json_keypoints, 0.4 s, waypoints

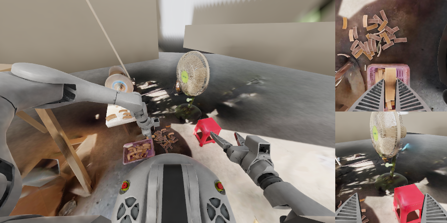R 341 -275 554, 93 -2 -38, -3 -100 -1, 119. L 481 165 315, 14 -5 -99, -96 -26 -12, 19. Base. Camera 46 25 979, 74 0 -67, 0 -100 0
{"right": {"points": [230.1, -273.0, 599.5, 343.1, -205.8, 555.4, 339.5, -344.6, 553.4]}, "left": {"points": [464.0, 170.3, 434.1, 462.1, 159.5, 313.0, 499.7, 169.8, 317.9]}, "base": [0.0, 0.0, 0.000]}

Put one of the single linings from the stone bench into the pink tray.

{"left": {"points": [436.4, 193.8, 290.4, 458.1, 200.3, 172.1, 477.3, 205.0, 177.7]}}
